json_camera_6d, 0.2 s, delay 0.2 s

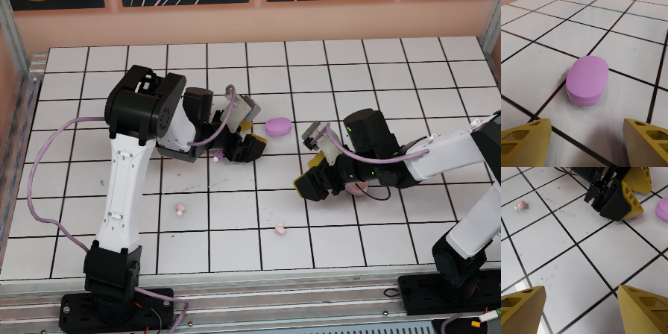R 110 14 1385, -72 12 69, 52 -57 64, 60. L 9 -72 1553, 77 -7 63, 53 62 -58, 54. Camera 1124, 0 -67 -74
{"right": {"position": [0.110, 0.014, 1.385], "rotation": [-0.468, -0.812, -0.349, 0.517, -0.572, 0.637], "gripper": 0.060}, "left": {"position": [0.009, -0.072, 1.553], "rotation": [0.355, -0.779, -0.516, 0.529, 0.623, -0.577], "gripper": 0.054}}

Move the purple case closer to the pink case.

{"right": {"position": [0.111, 0.016, 1.385], "rotation": [-0.471, -0.812, -0.344, 0.516, -0.570, 0.639], "gripper": 0.062}, "left": {"position": [0.010, -0.073, 1.557], "rotation": [0.353, -0.783, -0.512, 0.538, 0.618, -0.573], "gripper": 0.054}}
